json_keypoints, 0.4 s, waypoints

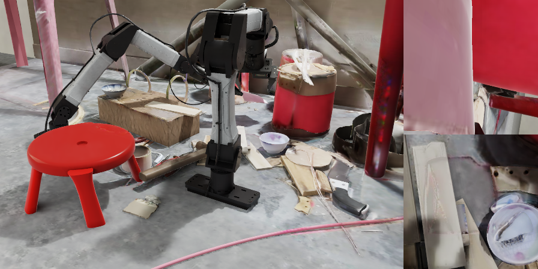R 313 -249 210, 37 13 -92, 35 -94 1, 86. L 467 -122 126, 32 -85 -42, 14 -40 91, 0. Camera -866 -771 603, 78 48 -40, 52 -85 0
{"right": {"points": [268.5, -264.1, 320.5, 294.5, -199.5, 209.4, 331.1, -298.6, 210.6]}, "left": {"points": [428.6, -20.2, 175.9, 468.6, -126.0, 134.6, 465.9, -118.0, 116.4]}}

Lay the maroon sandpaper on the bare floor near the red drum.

{"right": {"points": [305.2, -198.4, 240.5, 314.3, -133.9, 127.2, 364.1, -224.7, 126.8]}, "left": {"points": [449.5, -12.5, 122.1, 512.9, -104.0, 76.0, 507.4, -96.6, 58.2]}}
